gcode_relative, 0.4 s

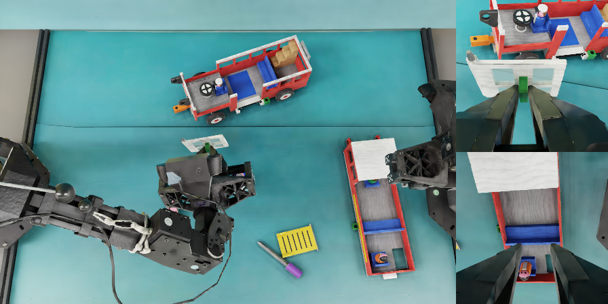R 4 -300 134, -3 10 -99, 2 -100 -10, 22. L 58 50 134, 88 1 -47, 10 -98 17, 6. Camera -149 8 809, 29 1 -96, 0 -100 -1

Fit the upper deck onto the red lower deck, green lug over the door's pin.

T1 G91 G1 X-3.5 Y-9.4 Z-32.7 A-3.1 B-0.8 C2.8 S22.4
T2 G91 G1 X0.0 Y0.0 Z0.0 A0.0 B0.0 C0.0 S0.0
